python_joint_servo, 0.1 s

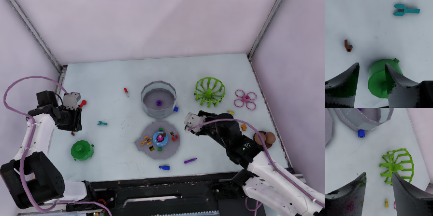R joints 35 47 33 -11 1 -46, 269 -163 194, 77 48 -42, 62 -41 66, 36. L joints 17 86 62 -44 12 29, 305 379 109, 42 -10 -90, -25 -97 0, 37. Camera -91 5 923, 49 -2 -87, -7 -100 -1
right.servo_j([0.603, 0.816, 0.569, -0.189, 0.019, -0.805])
right.gripper.move(0.036)
left.servo_j([0.289, 1.499, 1.074, -0.767, 0.205, 0.513])
left.gripper.move(0.037)

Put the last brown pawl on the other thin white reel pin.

right.servo_j([0.677, 0.847, 0.484, 0.062, 0.034, -0.921])
left.servo_j([0.407, 1.575, 1.030, -0.620, 0.305, 0.634])
left.gripper.move(0.035)
